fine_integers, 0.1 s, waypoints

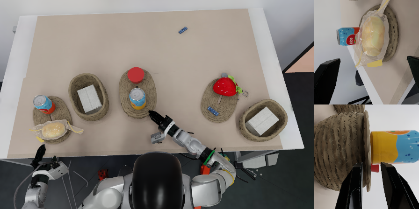R 296 31 96, 61 79 0, 1 -1 100, 22. L 132 420 84, 92 10 -39, -37 -16 -92, 82. Camera -1 7 949, 37 0 -93, 2 -100 1
29588,3054,9640,6409,18433,18586,2210,13205,42012,8435,-16569,13182,-9942,8189

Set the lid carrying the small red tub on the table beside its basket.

30076,3618,9809,6457,18541,18320,2280,13171,42017,8392,-16658,13208,-9900,8318
